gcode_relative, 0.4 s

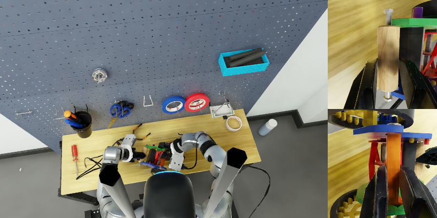R 252 -1 120, -20 58 -79, 23 81 54, 13. L 276 98 86, 13 -60 -79, -24 -79 57, 24. Camera 6 17 1128, 43 -3 -90, -4 -100 1

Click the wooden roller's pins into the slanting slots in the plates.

T1 G91 G1 X0.1 Y-0.3 Z-0.1 A0.0 B0.0 C0.0 S0.0
T2 G91 G1 X-1.6 Y-2.2 Z4.7 A0.0 B0.0 C0.0 S9.5
